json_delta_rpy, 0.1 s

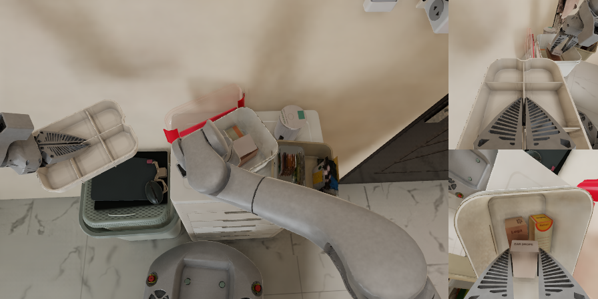R 498 -47 105, 36 -17 -92, 80 56 20, 51. L 446 314 201, 42 -57 -71, -81 -59 0, 3. Base. Camera 165 -34 931, 38 0 -92, 8 -100 3

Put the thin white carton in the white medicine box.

{"right": {"position": {"x": -0.6, "y": 2.3, "z": -0.9}, "rotation": {"roll": -0.2, "pitch": 0.0, "yaw": 0.3}, "grip": 0.39}, "left": {"grip": 0.00}}
